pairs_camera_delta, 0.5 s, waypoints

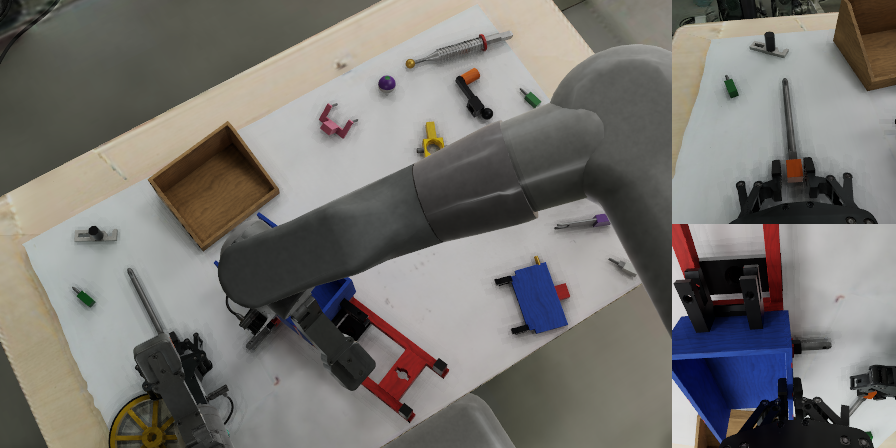R -80 107 961, -6 26 96, -63 74 -24, 5. L -229 168 1023, -43 -53 73, 87 -47 17, 22. Camera 1038, 0 -31 -95

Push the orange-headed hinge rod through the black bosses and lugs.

R: position x=+0 y=-1 z=+0 rotation rx=-0.6 ry=-0.1 rz=+0.6 grip=-5 | L: position x=+0 y=-1 z=+1 rotation rx=-0.1 ry=+0.0 rz=-0.1 grip=-20
